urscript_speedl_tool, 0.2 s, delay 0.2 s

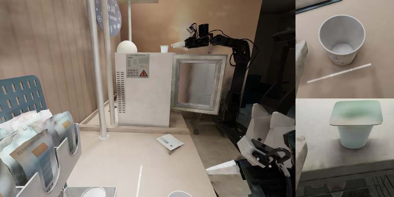R 171 -79 959, -96 12 26, 27 0 96, 97. L 148 277 235, -85 43 31, 34 0 94, 98. Camera 428, 0 28 96, 100 0 0

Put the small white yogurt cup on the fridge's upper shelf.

speedl(in_tool([-0.001, 0.002, 0.104, 0.00, -0.06, 0.02]), a=5) # right
rq_move(0) # right
speedl(in_tool([0.000, 0.000, 0.000, 0.00, 0.00, 0.00]), a=5) # left
rq_move(0) # left
